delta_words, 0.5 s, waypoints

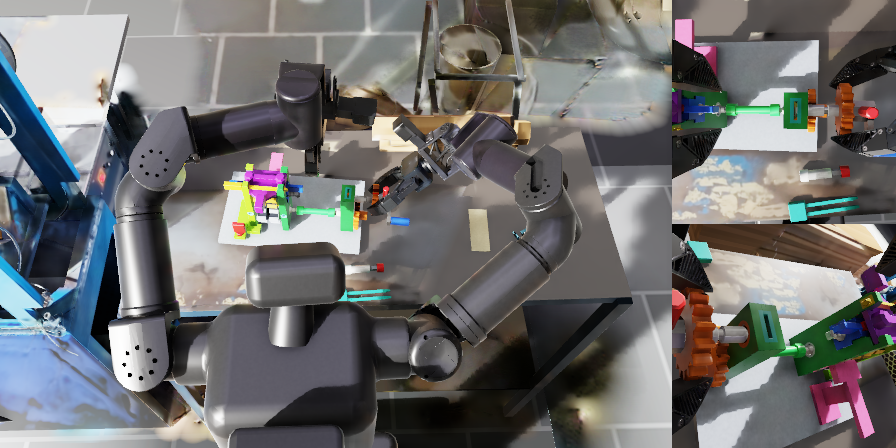R 81 1154 764, -73 66 -20, 8 37 93, 74. L -52 1029 779, -1 100 -1, -9 -1 -100, 33. Camera 1276, 0 85 52, 100 0 0

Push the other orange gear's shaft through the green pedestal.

R left 16 up 2 away 2 tipaway 0 close 14 L left 1 near 1 tipaway 0 open 1
